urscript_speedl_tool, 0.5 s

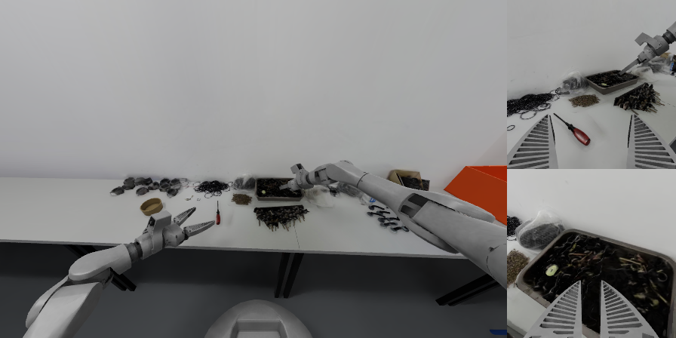R 188 579 697, -36 72 60, 89 8 45, 28. L -228 519 425, 54 31 78, 82 -1 -57, 119. Base. Camera 672, 0 54 84, 100 0 0

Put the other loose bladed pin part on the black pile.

speedl(in_tool([-0.010, 0.101, -0.022, 0.16, 0.00, -0.31]), a=5) # right
rq_move(192) # right
speedl(in_tool([0.000, 0.000, 0.000, 0.00, 0.00, 0.00]), a=5) # left
rq_move(2) # left
set_base([0.000, 0.000, 0.000])
